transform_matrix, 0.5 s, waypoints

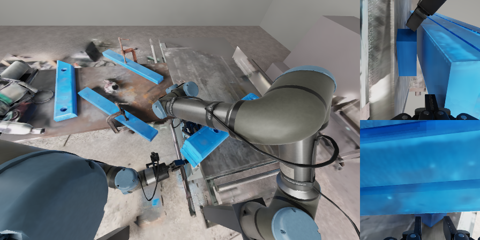R 439 -219 34, -68 -41 -61, -52 85 0, 30. L 303 -127 56, 20 -98 4, 1 4 100, 0. Camera 149 9 705, 52 -18 -84, -19 -98 9
right matrix: -0.515 -0.521 -0.680 0.439 -0.318 0.853 -0.414 -0.219 0.796 0.003 -0.605 0.034; gripper: 0.030
left matrix: 0.979 0.008 0.203 0.303 0.203 0.045 -0.978 -0.127 -0.017 0.999 0.042 0.056; gripper: 0.000

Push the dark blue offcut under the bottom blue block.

right matrix: -0.509 -0.521 -0.685 0.460 -0.312 0.854 -0.417 -0.207 0.802 0.002 -0.597 0.052
left matrix: 0.979 -0.009 0.203 0.305 0.203 0.052 -0.978 -0.127 -0.001 0.999 0.053 0.055
